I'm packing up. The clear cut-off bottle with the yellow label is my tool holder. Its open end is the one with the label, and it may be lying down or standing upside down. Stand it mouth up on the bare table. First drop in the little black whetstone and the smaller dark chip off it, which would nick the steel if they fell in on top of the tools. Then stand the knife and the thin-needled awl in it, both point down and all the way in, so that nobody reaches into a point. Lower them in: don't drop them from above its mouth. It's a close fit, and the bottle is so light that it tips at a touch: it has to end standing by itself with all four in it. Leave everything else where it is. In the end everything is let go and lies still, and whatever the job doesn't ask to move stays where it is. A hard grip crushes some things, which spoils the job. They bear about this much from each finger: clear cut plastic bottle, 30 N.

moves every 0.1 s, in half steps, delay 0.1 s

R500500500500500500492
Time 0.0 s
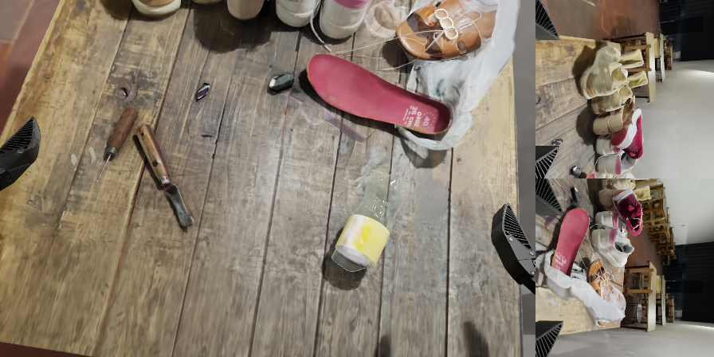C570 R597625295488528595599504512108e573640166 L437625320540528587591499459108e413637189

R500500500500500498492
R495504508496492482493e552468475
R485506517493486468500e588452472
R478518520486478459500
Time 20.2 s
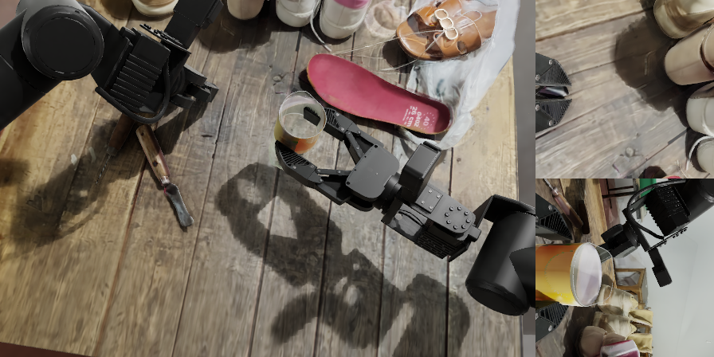C570 R523649324422516561562499579065e623592238 L491675352529586541583499444016e414615279

L498500500500500502494
L500500498500500500494
L500486498500500500494
L500470500
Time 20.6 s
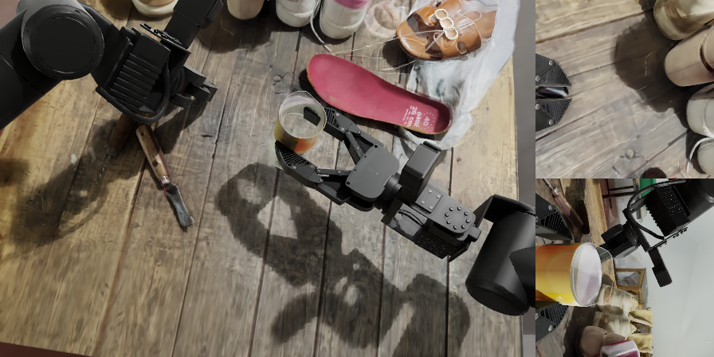C570 R523649324422516561562499579065e623592238 L491675352528587541583500444015e414614280

L510432497502506498490
L519402492502512498490
L533386483504522496490
L544384474503528494490
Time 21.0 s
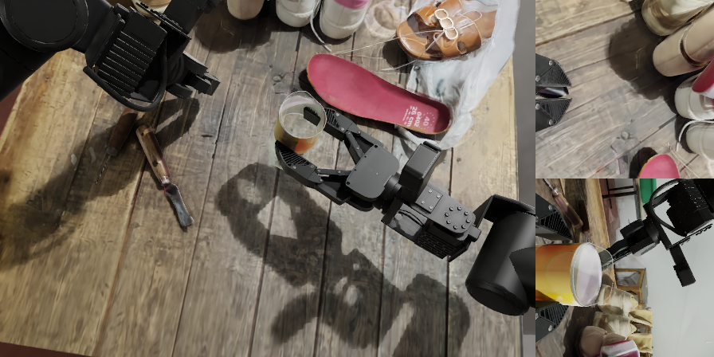C570 R523649324422516561562499579065e623592238 L493663349531587538579499439015e414610282

L557386463503534492490e498432528
L561388459505538490490e498430526
L560398453509544489490
L566408448509546489490
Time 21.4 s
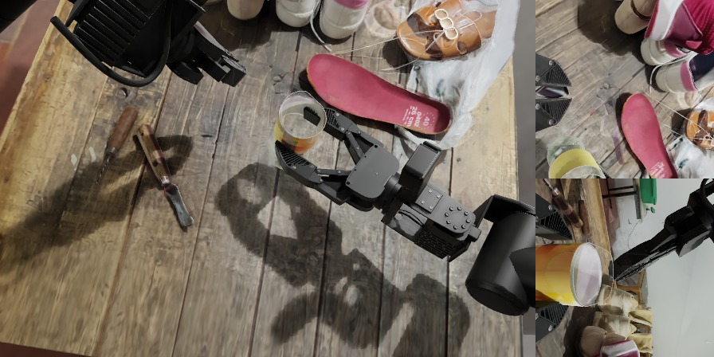C570 R523649324422516561562499579065e623592238 L505641341546584529560495420015e415599287

L579422439511548485490
L585434437514552481490e498482504
L577468435512548481490e475482494
L563494442515542483490
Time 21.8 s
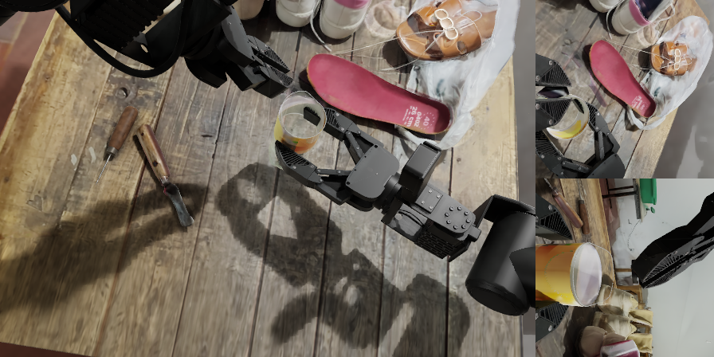C570 R523649324422516561562499579065e623592238 L521627328563576515529495404015e417596289

L539532459509526491490
L518552476504512496490
L507546487
L501532492
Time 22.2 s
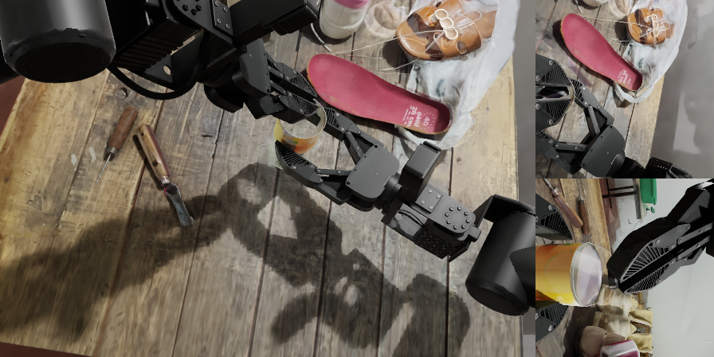C570 R523649324422516561562499579065e623592238 L528633322570571509513500401015e414598287

L502512498
hold
hold
hold
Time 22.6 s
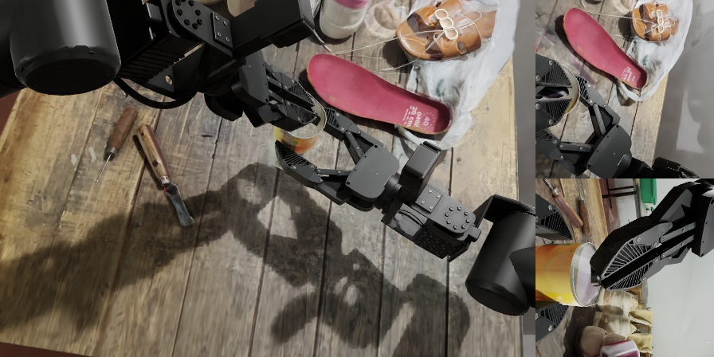C570 R523649324422516561562499579065e623592238 L528636322570571509513500401015e413599286

hold
L500498498502502500530
L500498498500502500530
L500498500500500500525
L500498502500500500510
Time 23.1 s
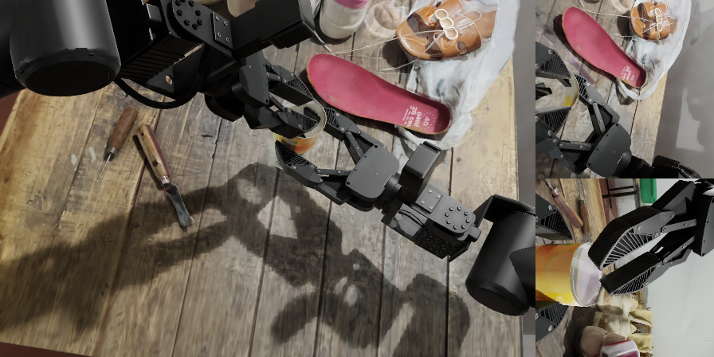C570 R523649324422516561562499579065e623592238 L528636321570571508512500401037e413599286

L492488501
L484476499
L453482508491488509500
L427496514479478518500
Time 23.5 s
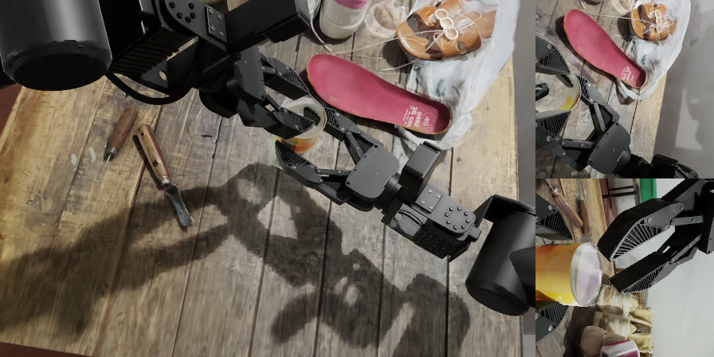C570 R523649324422516561562499579065e623592238 L525634321569572508513498401043e412597286

L412518528474468522500e495468506
L412534532472464524500e499466508
L404546532470460529500
L406546530473460530500
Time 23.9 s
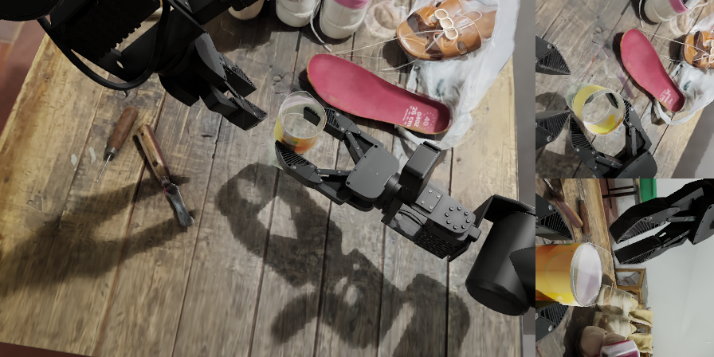C570 R523649324422516561562499579065e623592238 L508638325554584507537484408043e411592287

L408548528474458530500
L408548528476458530500e490444503
L402550532480454530500e488442499
L400548533485454531500
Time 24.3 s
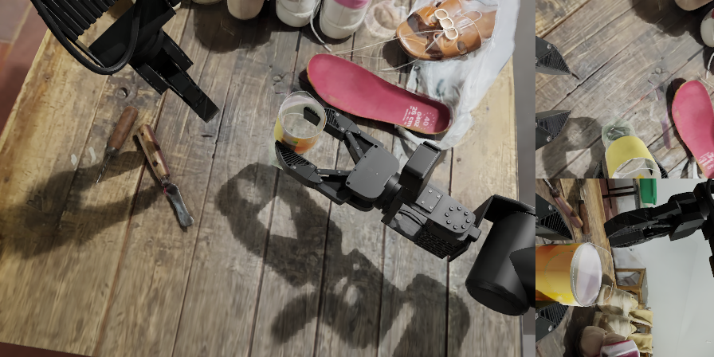C570 R523649324422516561562499579065e623592238 L487649331532595504569479431043e411584288

L400550529485456533500
L404550528487456533500
L416546525492458529500
L423544519494462525500
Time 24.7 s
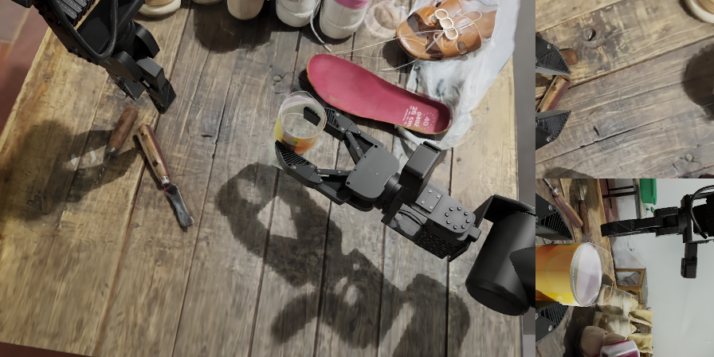C570 R523649324422516561562499579065e623592238 L469659336509600501590492458043e410579288

L447544511495476516500
L465548509499484512500
L484540503499492506500
L496530498
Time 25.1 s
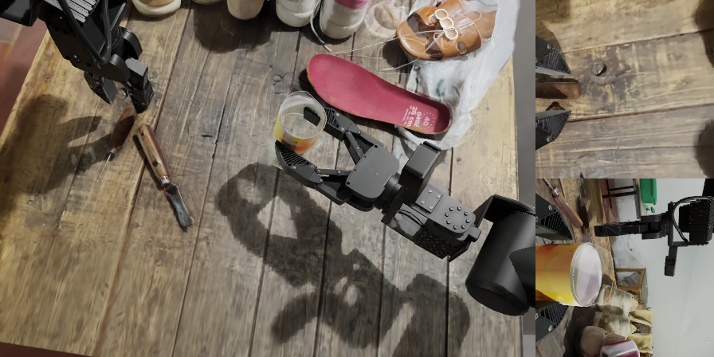C570 R523649324422516561562499579065e623592238 L461666338500600501595500470043e410580288

L500514498
L500504498
hold
hold
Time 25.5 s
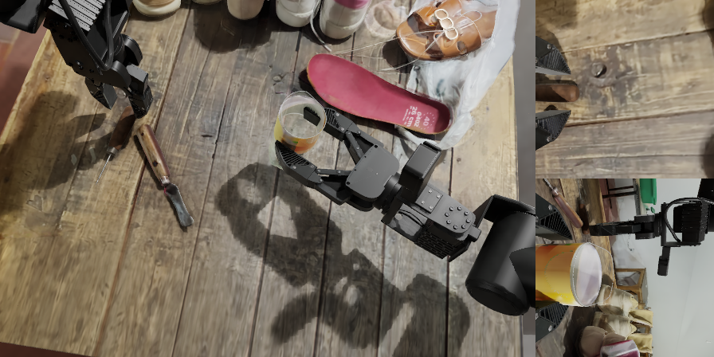C570 R523649324422516561562499579065e623592238 L460669338500600500595500470043e411581288

L502506500
L502512500
L502514500
L502514502
L502514502
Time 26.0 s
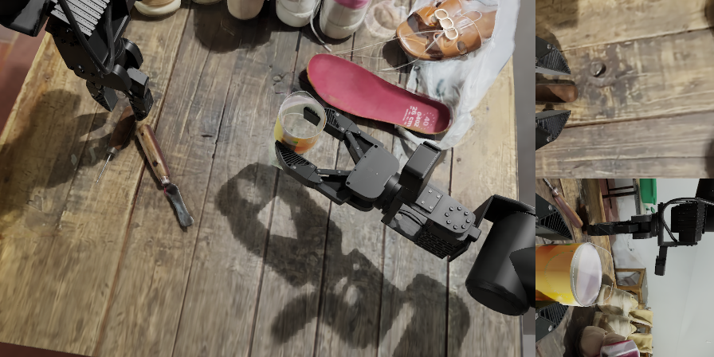C570 R523649324422516561562499579065e623592238 L460671338500600500595500470043e411582288

L500514500
L502514500
L502514502
L502514502
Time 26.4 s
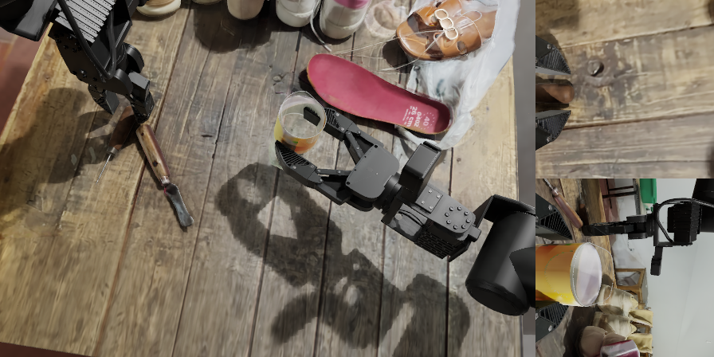C570 R523649324422516561562499579065e623592238 L460674338500600500595500470043e411584289

L500514502
L502516500
L502510500
hold
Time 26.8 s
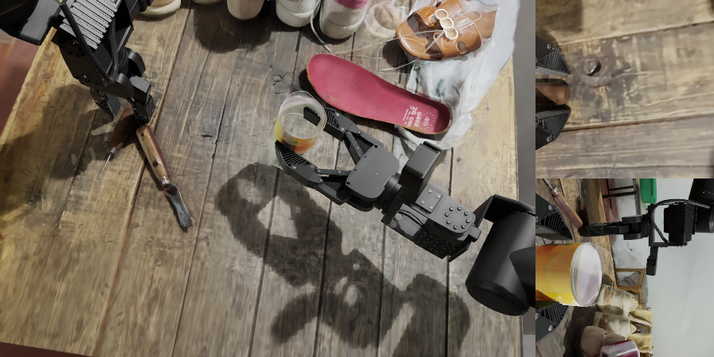C570 R523649324422516561562499579065e623592238 L460676338500600500595500470043e412585289

hold
hold
L502500502500498500466
L500498502500498500466
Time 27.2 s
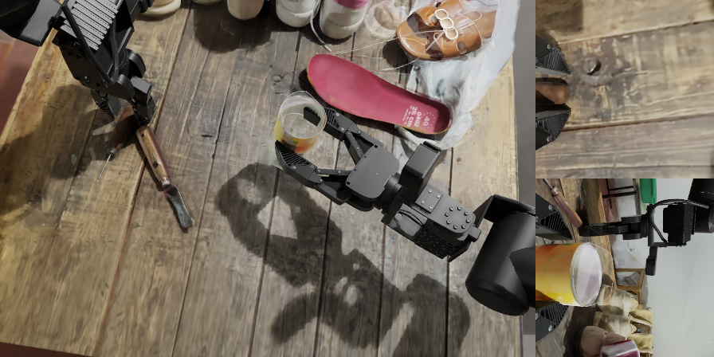C570 R523649324422516561562499579065e623593238 L460677338500600500596500470040e412585289

L500498500500500500473
L500498500500500500486
L500500500500500500486
L500498500500500500486
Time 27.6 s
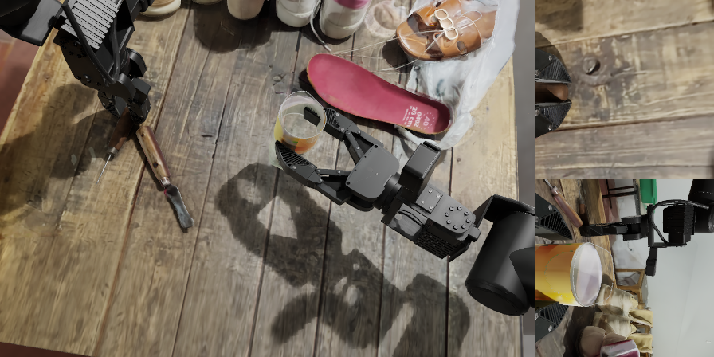C570 R523649324422516561562499579065e623593238 L461677338500600500596500471024e412585289

L500482500
L500468500
L524440500503508488490
L548418500504516478490
L579408503509526465490
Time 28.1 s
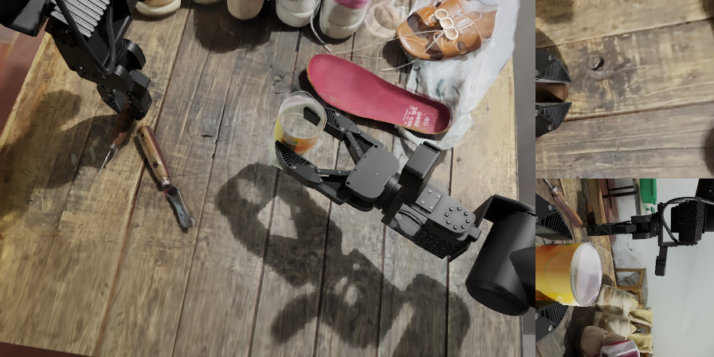C570 R523649324422516561562499579065e623593238 L464668337505600500594495467024e410582288

L597414502512532457490
L598416498516534452490
L598416494518534452490
L591412490520532454490
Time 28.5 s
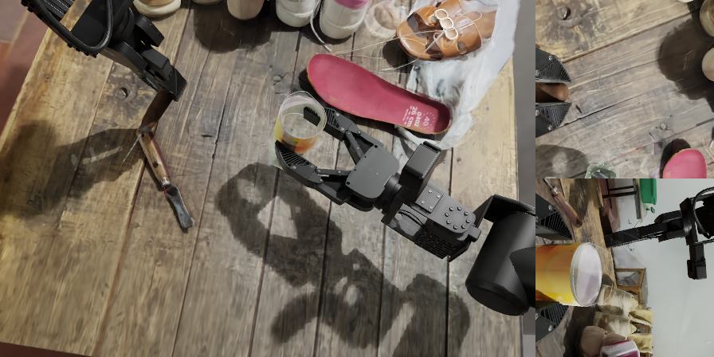C570 R523649324422516561562499579065e623593238 L483651338536593505579472446024e407581287

L589410486524530454490
L583410485526528454490
L579412483528528453490
L573412482532526455490
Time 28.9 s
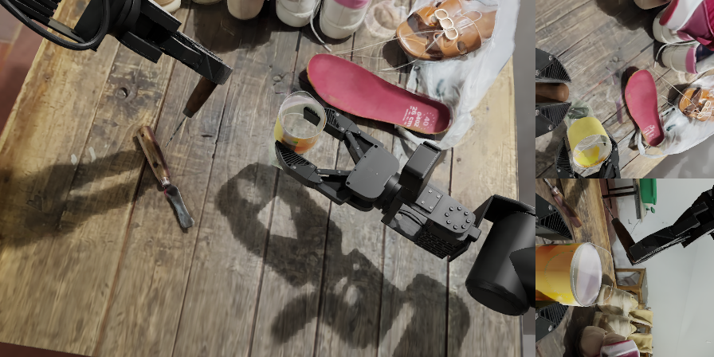C570 R523649324422516561562499579065e623593238 L501633336566575508553461425024e402585282

L566416478532524457490
L560420475534520457490
L556424475536518457490
L552430471536516457490
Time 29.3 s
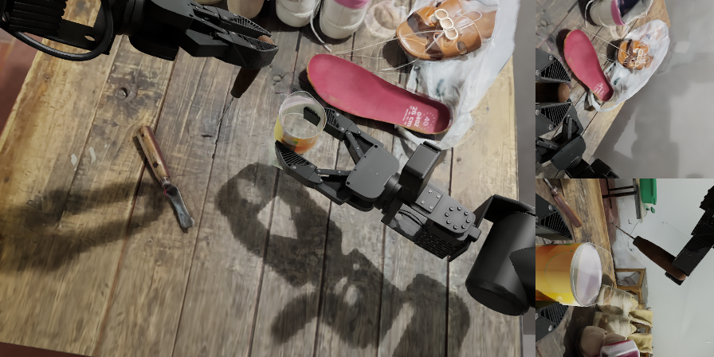C570 R523649324422516561562499579065e623593238 L514615333588547512528470409024e395591276

L550434470536512457490e487552471
L544446470533510461490e496556474
L540454472529508463490
L532470477526504470490
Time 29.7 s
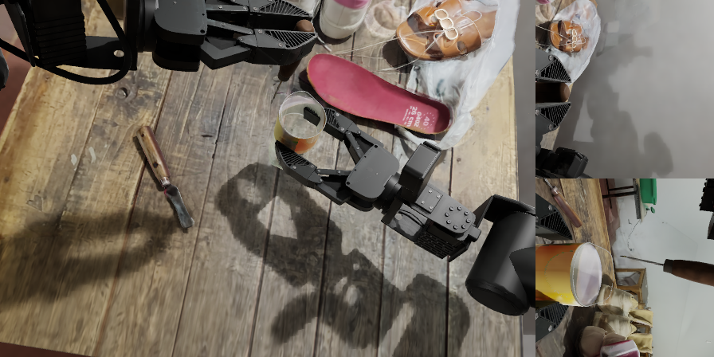C570 R523649324422516561562499579065e623593238 L524601328598516513515490402024e393599270

L524484480520502476490
L515504487511502487490
L507518491
L504514498
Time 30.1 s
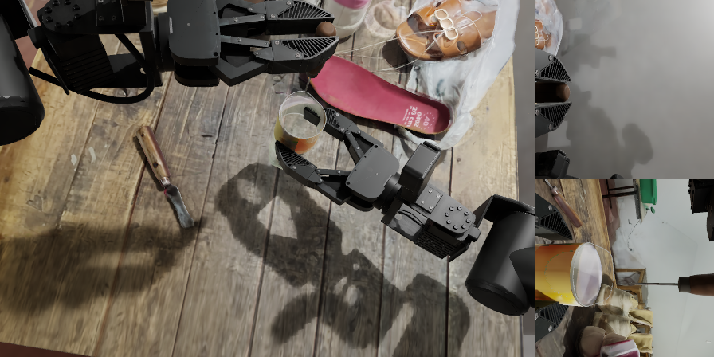C570 R523649324422516561562499579065e623593238 L528598325599501512512500401024e394606269

L502506500
hold
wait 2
L500530498
L500560500
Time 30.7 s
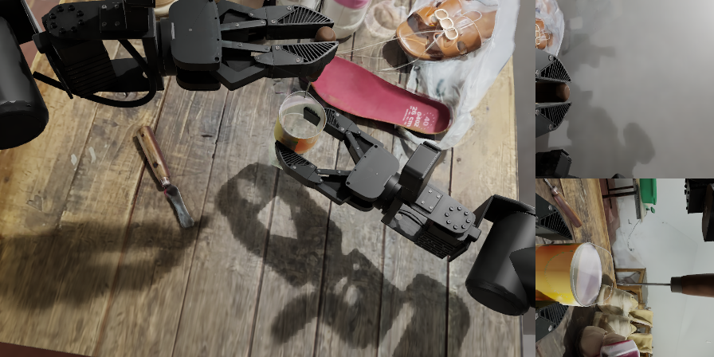C570 R523649324422516561562499579065e623593238 L528600325599500512512501401024e395607268

L500580500
L500554500
L500554500
L500562500
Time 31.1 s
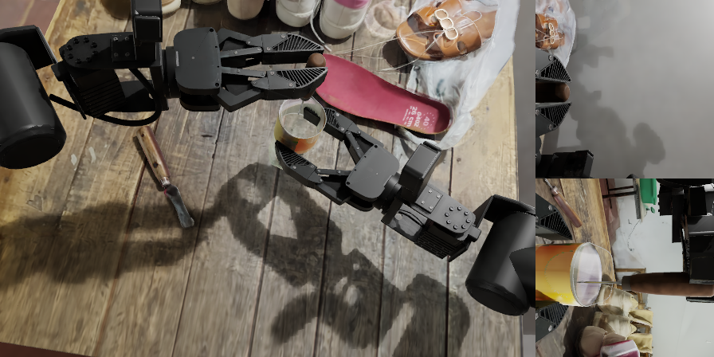C570 R523649324422516561562499579065e623593238 L528612325599500512512501401024e396612266

L502576498e515542483
L502554498e513534485
L498540502
L498536504
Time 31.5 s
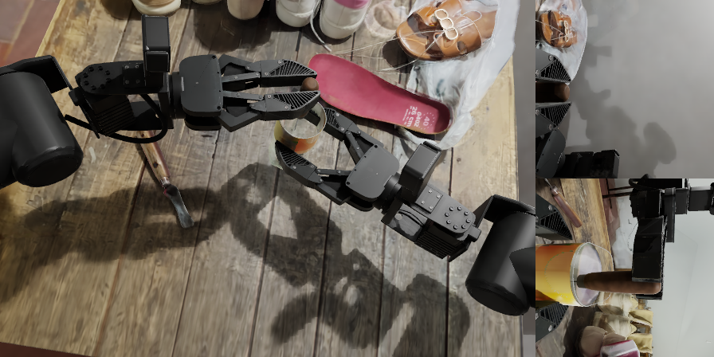C570 R523649324422516561562499579065e623593238 L528624325599501512512500401024e398618264

L500538502
L500532498
L500524500
L500520500
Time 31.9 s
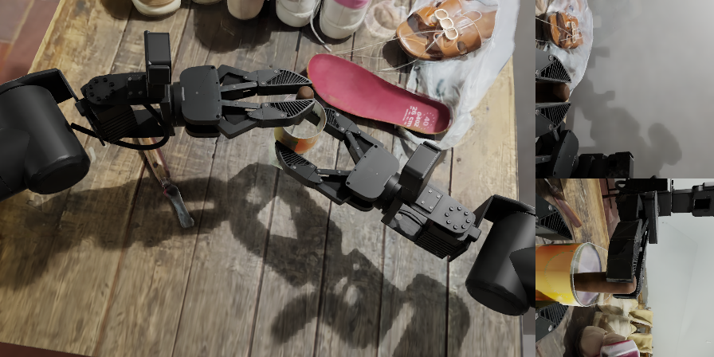C570 R523649324422516561562499579065e623593238 L528631325599500512512500401024e399620263

L500516500
L500516500
L500514500
L500514498
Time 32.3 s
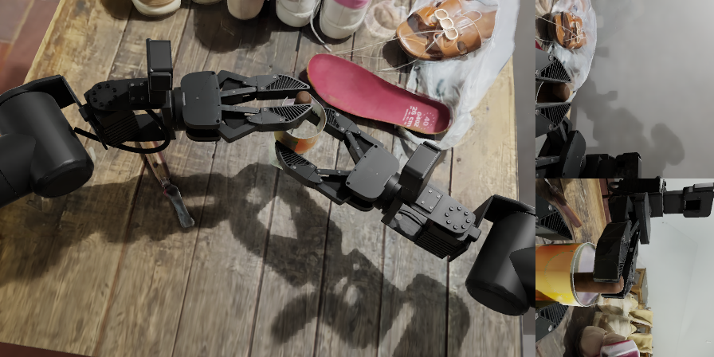C570 R523649324422516561562499579065e623593238 L528634325599500512512500401024e400622262

L500512498
L502506500
hold
hold
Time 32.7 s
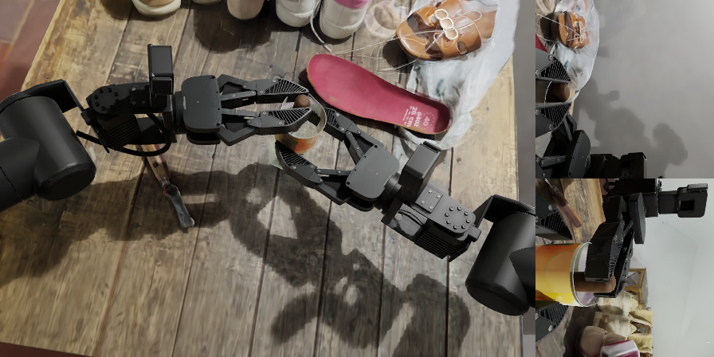C570 R523649324422516561562499579065e623593238 L528636325599500512512500401024e401622262

hold
hold
L500500500500500500529
L500498500500500500529
L500498500500500500524
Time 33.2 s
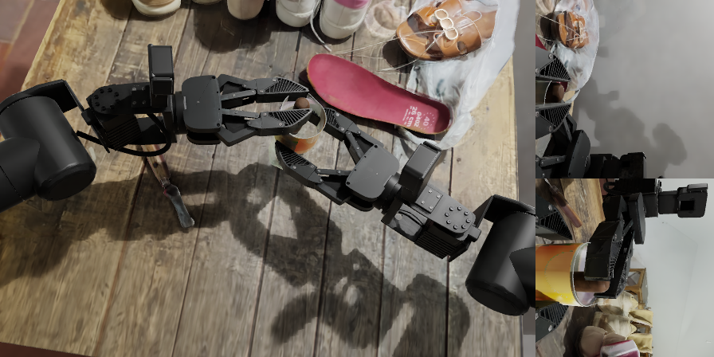C570 R523649324422516561562499579065e623593238 L528636325599500512512500401034e401622262

L500498500500500500510
L490488499
L478476498
L452482498509506515500
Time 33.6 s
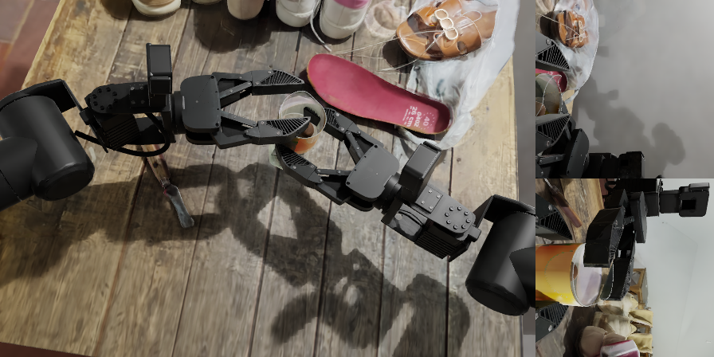C570 R523649324422516561562499579065e623593238 L527635325599500512512500401051e399621262

L434494500517514531500
L426508508524518540500
L430522508526522544500
L432532508524526544500
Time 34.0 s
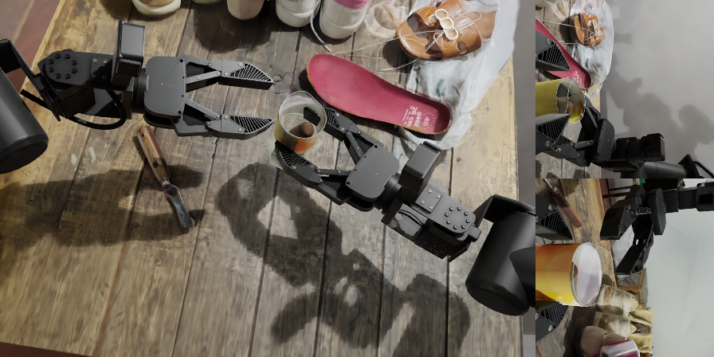C570 R523649324422516561562499579065e623593238 L515636324598522502499513401051e392611263

L431534510522528544500
L431534512522530542500
L431534512522532542500e512488521
L433534510520534540500e518496525
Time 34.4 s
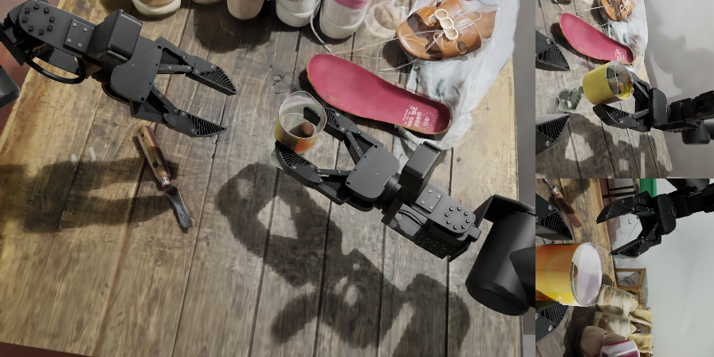C570 R523649324422516561562499579065e623593238 L500644324583553487470524408051e392604267

L437530509517534537500
L435530512515536537500
L434534508513540537500
L436534507511542535500
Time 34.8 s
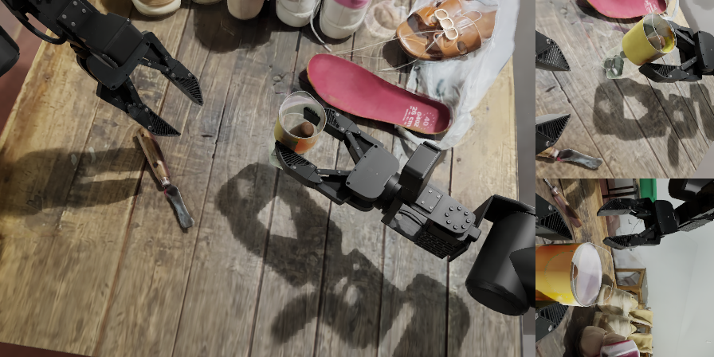C570 R523649324422516561562499579065e623593238 L485652325559577474440521423051e396603273

L435536510509542535500
L443534509505538532500
L448532506502534528500
L464538505502524518500
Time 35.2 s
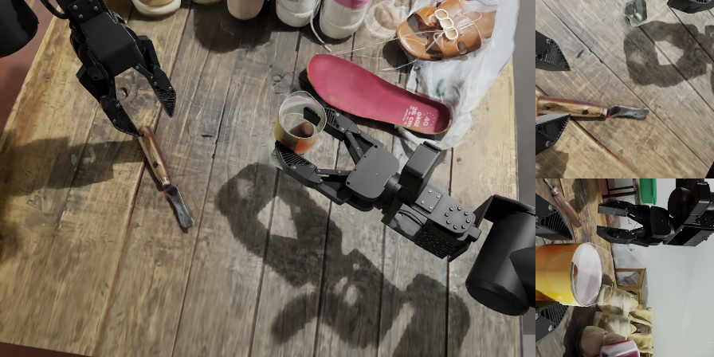C570 R523649324422516561562499579065e623593238 L472659326529589465416506446051e404602280

L478540504501514510500e517488517
L488534501501506506500e507484511
L494524501
L498514500
